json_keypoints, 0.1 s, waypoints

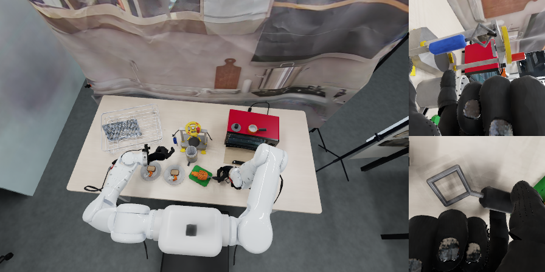R 323 -116 27, -42 71 -56, -76 6 65, 16, tips 0 -140 190, 5 -167 184, -4 -127 90, 6 -125 86, 10 -127 69. L 465 214 144, 88 -12 -47, -5 -98 17, 40, tips -34 133 191, -27 179 185, -11 134 94, -1 132 79, 10 126 67. Camera -47 -36 1305, 46 2 -89, 7 -100 1
{"right": {"points": [374.1, -201.2, 94.4, 337.2, -117.2, 15.0, 309.7, -114.9, 38.5], "thumb": [0.3, -140.1, 190.4], "index": [5.2, -166.8, 183.8], "middle": [-3.9, -127.0, 90.1], "ring": [6.4, -125.3, 85.8], "little": [10.3, -126.5, 69.1]}, "left": {"points": [360.3, 228.8, 200.4, 463.9, 184.3, 149.5, 466.8, 243.5, 139.2], "thumb": [-33.9, 132.9, 191.2], "index": [-26.6, 179.0, 185.3], "middle": [-11.0, 134.0, 94.5], "ring": [-1.4, 131.9, 79.5], "little": [9.9, 125.7, 67.1]}}

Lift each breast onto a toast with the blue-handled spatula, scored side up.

{"right": {"points": [373.8, -201.4, 94.3, 331.0, -116.7, 20.1, 315.5, -115.4, 33.3], "thumb": [-0.9, -140.5, 190.5], "index": [4.7, -167.7, 184.4], "little": [10.4, -126.5, 69.2]}, "left": {"points": [374.2, 227.1, 203.0, 473.5, 174.7, 150.3, 483.1, 236.6, 144.5], "thumb": [-33.7, 133.0, 191.2], "index": [-26.5, 178.9, 185.3], "ring": [-1.5, 131.9, 79.4]}}
